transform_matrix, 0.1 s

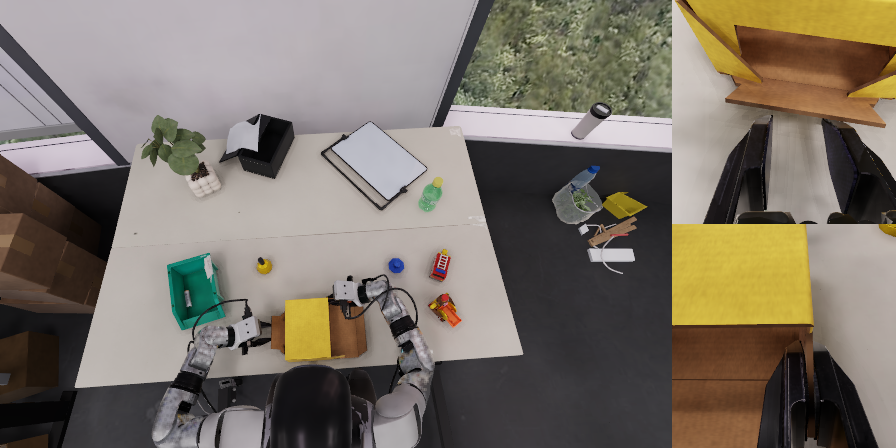R 287 -12 41, -3 86 -52, 100 4 -1, 2. L 206 148 32, 15 -74 -66, -98 -21 1, 30. Camera 69 -32 1002, 43 -1 -90, -2 -100 0
right matrix: -0.015 0.999 -0.034 0.287 0.515 0.037 0.856 -0.012 0.857 -0.005 -0.515 0.041; gripper: 0.002
left matrix: 0.150 -0.977 0.152 0.206 -0.639 -0.213 -0.739 0.148 0.754 0.013 -0.656 0.032; gripper: 0.030

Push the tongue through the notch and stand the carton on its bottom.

right matrix: -0.001 1.000 -0.031 0.286 0.520 0.027 0.854 -0.012 0.854 -0.015 -0.520 0.037; gripper: 0.000
left matrix: 0.147 -0.977 0.157 0.205 -0.629 -0.215 -0.747 0.123 0.763 0.011 -0.646 0.044
